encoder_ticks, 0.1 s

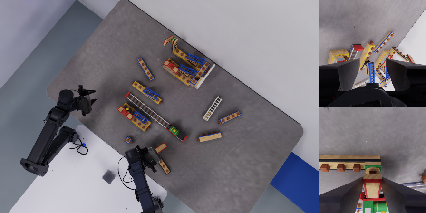R joints 59 87 47 -43 32 75, 205 -120 57, 49 -15 -86, 29 96 0, 31. L joints 15 47 40 -37 24 76, 265 311 182, 73 -20 -66, 67 43 61, 45. Camera 296 -116 1526, 10 9 -99, 61 -79 -1
2725,3039,2584,1564,2407,2904,31,2215,2587,2503,1627,2315,2912,45

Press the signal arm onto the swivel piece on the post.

2726,3043,2572,1579,2404,2904,0,2215,2587,2503,1627,2315,2912,45
